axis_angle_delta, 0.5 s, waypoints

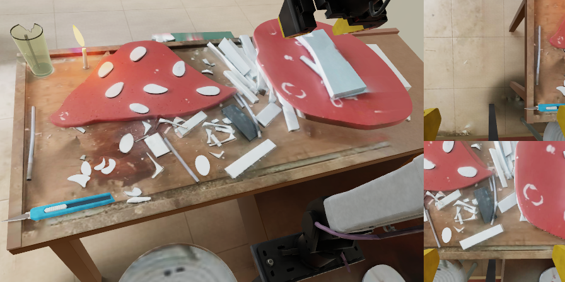R 279 -334 302, 42 3 -91, 5 -100 -1, 94. L 283 325 297, 40 -3 -91, 5 -100 5, 94. Camera -85 -4 558, 54 -29 -79, -28 -95 15

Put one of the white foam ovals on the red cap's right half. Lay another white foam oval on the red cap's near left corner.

right position: -2.3 8.9 -11.2; rotation: 0.03 0.95 -0.32 22.2; gripper: 4.0
left position: 4.1 -17.0 -9.0; rotation: -0.17 0.52 0.84 37.3; gripper: 6.9
